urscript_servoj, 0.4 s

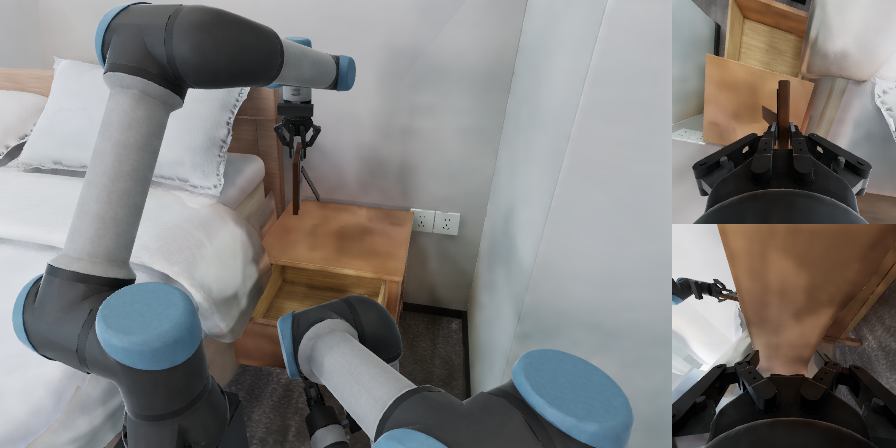R joints -142 23 82 -292 -94 79, 342 160 354, 83 55 12, 19 -8 -98, 85. L joints -188 -52 67 -104 -88 158, 753 293 763, 0 4 -100, -24 97 4, 18. Camera -355 -80 1202, 84 20 -50, 23 -97 0
servoj([-2.4842, 0.4012, 1.4312, -5.0957, -1.6458, 1.3849]) # right
rq_move(0) # right
servoj([-3.2776, -0.9112, 1.1613, -1.8216, -1.5300, 2.7663]) # left
rq_move(200) # left

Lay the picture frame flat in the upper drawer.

servoj([-2.5984, 0.1093, 1.8740, -5.1673, -1.4502, 0.9338]) # right
servoj([-3.3340, -1.0976, 1.3815, -1.8671, -1.4941, 3.0111]) # left
rq_move(254) # left
